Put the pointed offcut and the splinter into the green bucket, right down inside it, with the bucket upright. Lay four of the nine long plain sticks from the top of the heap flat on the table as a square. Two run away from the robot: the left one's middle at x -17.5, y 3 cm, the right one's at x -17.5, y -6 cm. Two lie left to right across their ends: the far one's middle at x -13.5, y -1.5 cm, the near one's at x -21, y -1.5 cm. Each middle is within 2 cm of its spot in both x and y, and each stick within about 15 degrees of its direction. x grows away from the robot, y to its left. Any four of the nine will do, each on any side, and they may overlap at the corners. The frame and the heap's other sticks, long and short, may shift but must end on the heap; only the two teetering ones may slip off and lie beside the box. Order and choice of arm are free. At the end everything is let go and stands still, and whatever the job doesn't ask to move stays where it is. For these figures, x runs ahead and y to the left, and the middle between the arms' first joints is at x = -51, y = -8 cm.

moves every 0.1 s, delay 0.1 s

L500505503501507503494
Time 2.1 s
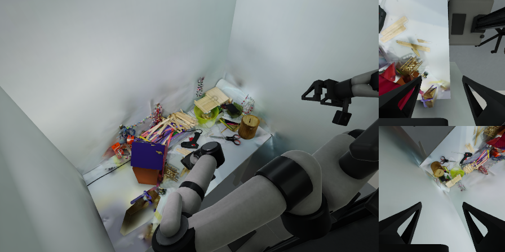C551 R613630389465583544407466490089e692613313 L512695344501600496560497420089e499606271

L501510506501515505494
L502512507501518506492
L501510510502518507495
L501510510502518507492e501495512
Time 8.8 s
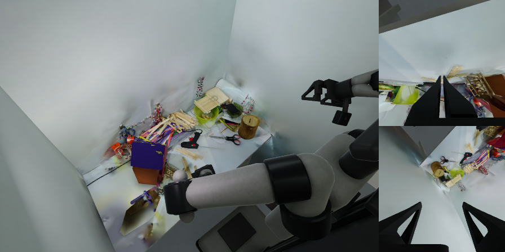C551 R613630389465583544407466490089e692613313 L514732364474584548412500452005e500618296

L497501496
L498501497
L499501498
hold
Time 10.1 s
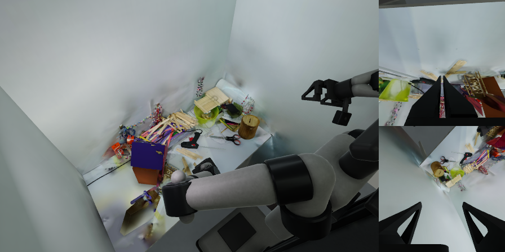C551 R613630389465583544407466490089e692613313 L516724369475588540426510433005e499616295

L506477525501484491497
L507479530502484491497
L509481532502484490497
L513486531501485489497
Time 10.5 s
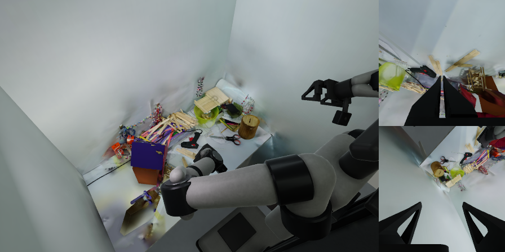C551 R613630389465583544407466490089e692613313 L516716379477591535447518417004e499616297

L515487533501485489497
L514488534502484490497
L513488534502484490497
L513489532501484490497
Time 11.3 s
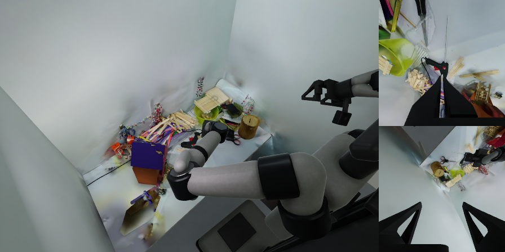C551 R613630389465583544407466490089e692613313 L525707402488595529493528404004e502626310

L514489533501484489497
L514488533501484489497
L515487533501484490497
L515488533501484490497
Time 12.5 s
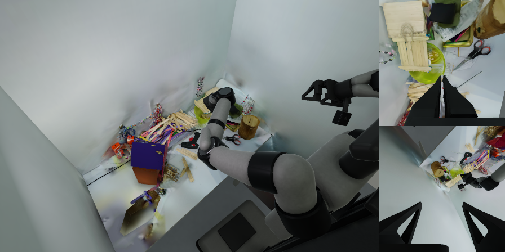C551 R613630389465583544407466490089e692613313 L535699437508596528560518422004e523637337

L502498513502494498497
L502498514502494497497
L502497512502495498497
L500497511502496499497
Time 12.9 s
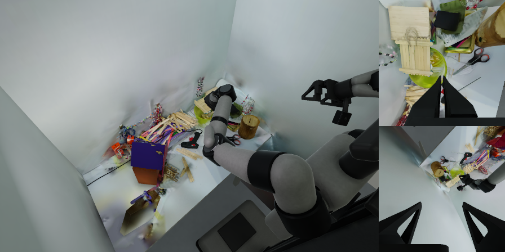C551 R613630389465583544407466490089e692613313 L537699440510595529566515426004e526638341

L500497510502497500497
L499498509501497500497
L500498509501497499497
L501497509502497499497
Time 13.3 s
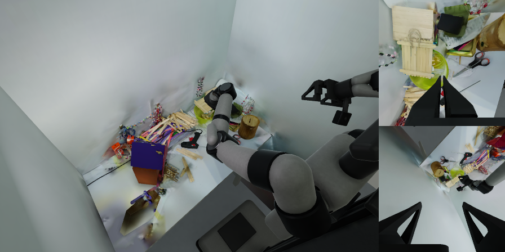C551 R613630389465583544407466490089e692613313 L537699443511595529569513429004e529637343

L500496508502497500497
L499497505
L498498504
L497498504
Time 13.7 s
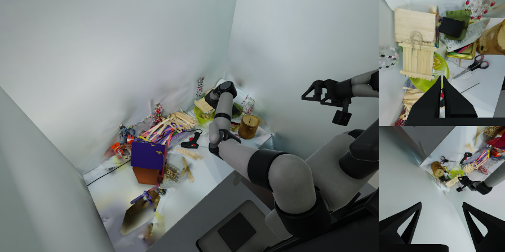C551 R613630389465583544407466490089e692613313 L538699444512595530571513431004e531637344

L497497503
L497497503
L498499502
L499499502
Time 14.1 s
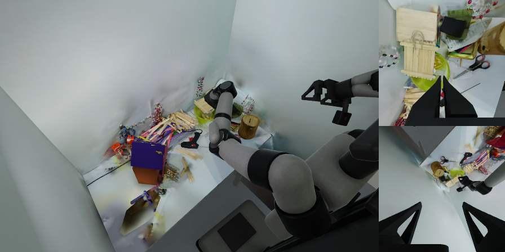C551 R613630389465583544407466490089e692613313 L537699445511595530571514431004e531637344

hold
hold
hold
hold
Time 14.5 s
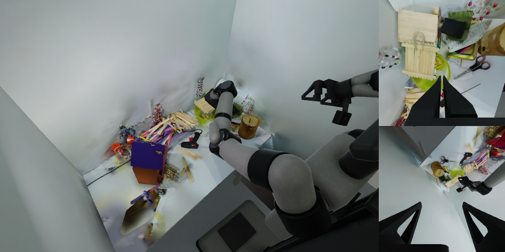C551 R613630389465583544407466490089e692613313 L538698445511594531571514431004e531637344

L493511496500506500497
L486521492500512500497
L483529490498509501497
L486530490497504501497
L498516496
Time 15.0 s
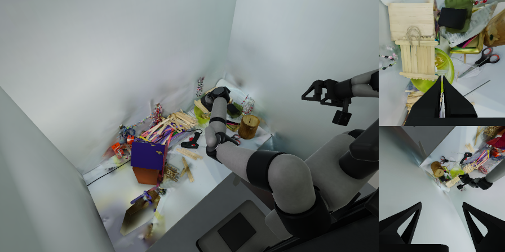C551 R613630389465583544407466490089e692613313 L533706443513595530563515424004e529639342

L503509502
L502510504
L501512502
L501509500
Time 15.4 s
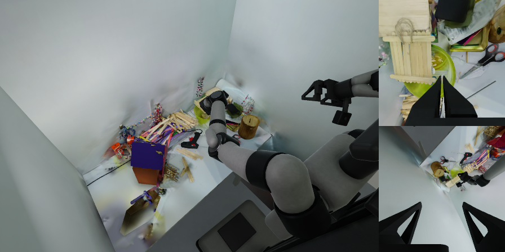C551 R613630389465583544407466490089e692613313 L533711443514595529562515423004e531640343

L501506501
L501504503
L502506501
L502506500
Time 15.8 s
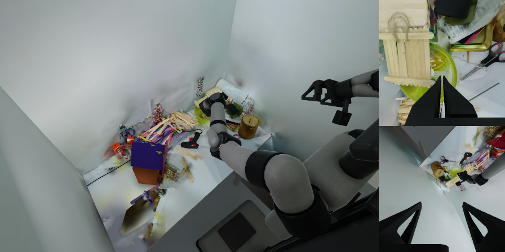C551 R613630389465583544407466490089e692613313 L532714444514595529562515423004e532640344

L501505501
L501505501
L501505501
L502503501
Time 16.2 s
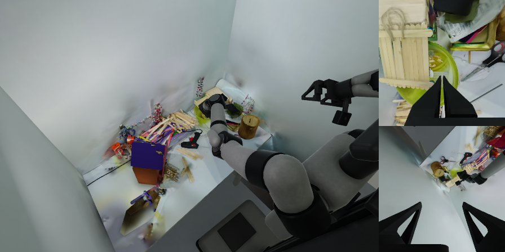C551 R613630389465583544407466490089e692613313 L532716444514595529562515423004e533640345

L502501501500500499514
L502500501500500499506
hold
hold
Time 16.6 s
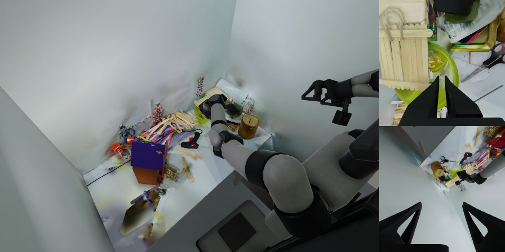C551 R613630389465583544407466490089e692613313 L532717444514595529563514424011e534640345

hold
hold
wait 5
L500493500498500499500
L500486499497500498500
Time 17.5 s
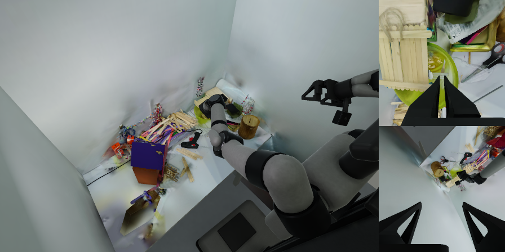C551 R613630389465583544407466490089e692613313 L532717444515595529563513423009e534639345

L501474499496501497500
L502465500497501497500
L502472491501498496500
L505483481504496494500
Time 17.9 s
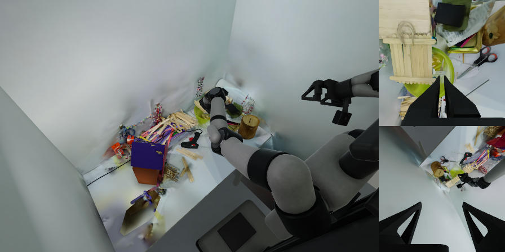C551 R613630389465583544407466490089e692613313 L534706444519595526563508423009e531638344

L503501468506494491500
L500514461508492490500
L501524461509492489500
L503526465509492488500
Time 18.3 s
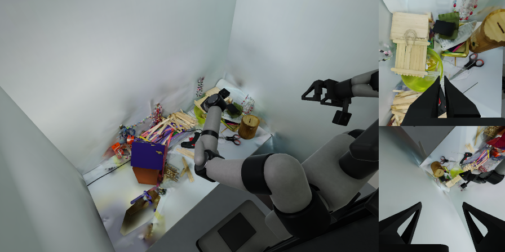C551 R613630389465583544407466490089e692613313 L538704433529586542570511430009e519651326

L500531473509492487500
L496534479510493488500
L495539487508494490500
L496539491505495492500
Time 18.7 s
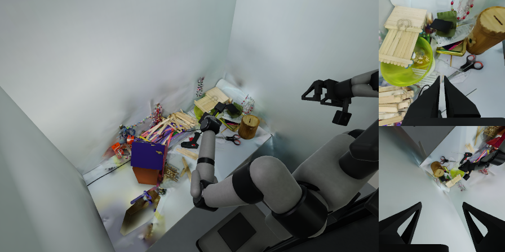C551 R613630389465583544407466490089e692613313 L537714426536575556578509438009e518664312

L497526497504497494500
L498516504502499496500
L498512508
L498510508
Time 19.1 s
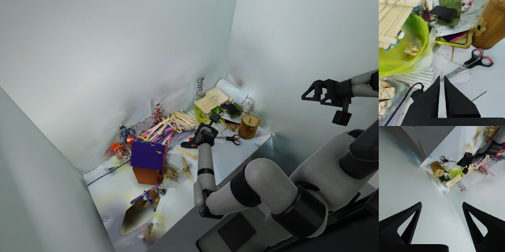C551 R613630389465583544407466490089e692613313 L535725425539570560580506441009e522669309

L497507507
L497505506
L498503506
L498503504
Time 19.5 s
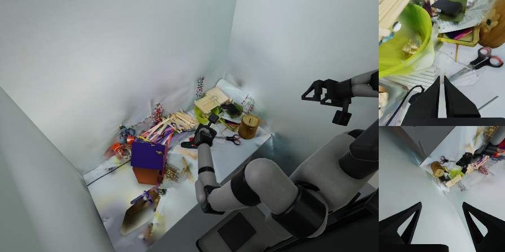C551 R613630389465583544407466490089e692613313 L534730427539570560581506441009e524669312

L499502503
L498501503
L498502503
L498502504
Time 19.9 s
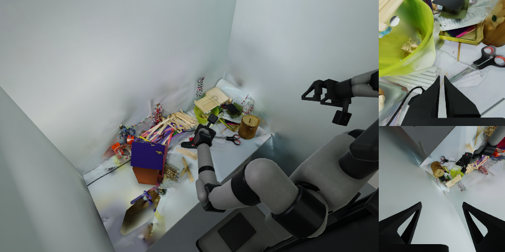C551 R613630389465583544407466490089e692613313 L533731428539570560581506441009e525669314

L500500503
L500498502
L500497501
L500497501
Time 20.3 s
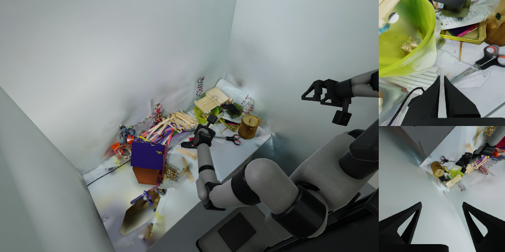C551 R613630389465583544407466490089e692613313 L533732429539570560581506441009e525669315

L500498501
hold
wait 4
L498501497498503502504
L496501495496506503500
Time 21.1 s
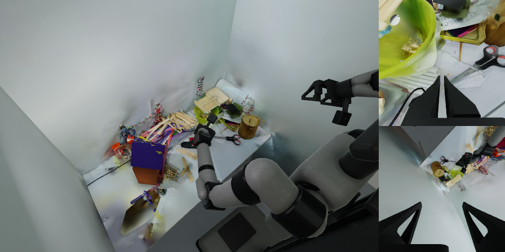C551 R613630389465583544407466490089e692613313 L532732429539570560580506441009e525668315

L495501495496506504500
L498502497498504503500
L500505495497504503500
L499506493496505503500
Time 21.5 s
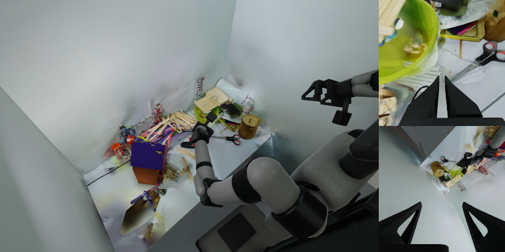C551 R613630389465583544407466490089e692613313 L530731429540573555576507436012e523666317

L497503494496506503500
L497503494497506503500
L499504495498503502500
L501504496
